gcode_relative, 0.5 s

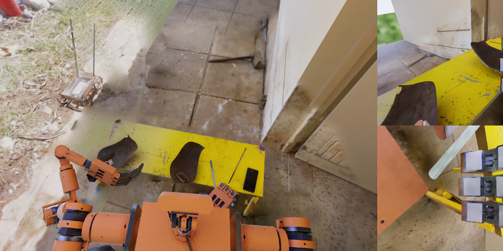R 293 -174 -2, 0 0 -100, 0 100 0, 39, tips -136 -54 129, -138 -98 129, -115 -126 127, -93 -152 115. L 401 426 170, 93 -1 -36, 12 -94 31, 121, tips -132 38 143, -217 178 106, -191 209 105, -162 233 93. Camera -133 -17 1412, 55 4 -83, 8 -100 1

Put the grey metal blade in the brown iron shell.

T1 G91 G1 X-0.2 Y0.2 Z1.2 A-0.1 B0.6 C0.0 S25.4
T1 M100 (thumb) -0.1 -2.5 -2.5
T1 M100 (index) 12.8 10.9 -4.2
T1 M100 (middle) 12.0 11.1 -4.9
T1 M100 (ring) 11.2 11.1 -4.4
